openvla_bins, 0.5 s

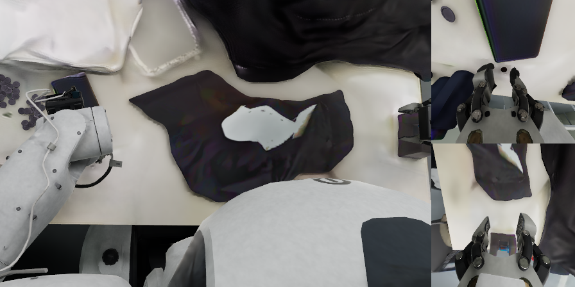R 439 -43 873, -68 6 73, 0 -100 8, 59. L -277 32 800, -26 17 95, 93 -22 30, 31. Camera 858, 26 -17 -95

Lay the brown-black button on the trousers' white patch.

128 128 128 128 128 128 126 127 128 132 128 128 128 65
